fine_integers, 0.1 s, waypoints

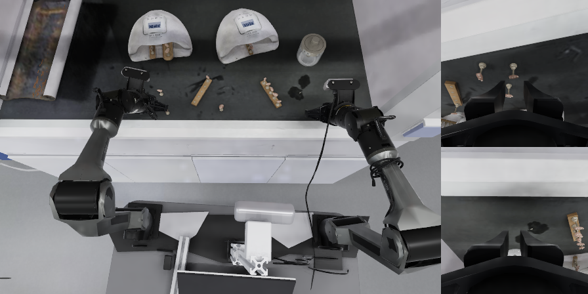R 331 -249 97, 53 3 -85, -6 100 1, 14. L 357 289 49, 46 -9 -88, 19 98 0, 27. Camera -44 40 852, 31 2 -95, 5 -100 0
33057,-24924,9692,-699,25838,276,1395,35710,28914,4897,2585,26455,-703,2710

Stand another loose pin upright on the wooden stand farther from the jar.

33081,-24944,9712,-683,25868,281,1430,35668,28721,1957,2721,26406,-597,2592
